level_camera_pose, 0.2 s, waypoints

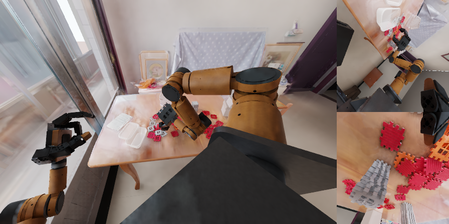R -5 649 612, 26 94 22, 4 22 -97, 69, tips -94 -70 152, -118 -142 153, -93 -161 151, -38 -91 41, -19 -109 34. L -334 357 302, 97 -2 26, -26 -10 96, 69, tips -94 70 152, -117 143 154, -92 160 151, -37 91 42, -18 109 35. Base. Head -38 42. Camera 686, 0 66 75, 100 0 0
R499662403526594522504522403069t500500500i500500500m500500500r500500500l500500500 L416589326597498526474490596069t500500500i500500500m500500500r500500500l500500500 B500500500 E500500

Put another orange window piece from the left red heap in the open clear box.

R499663403527594520505520402068i499499500m499499500r500500501 L417589326597498526474490596068
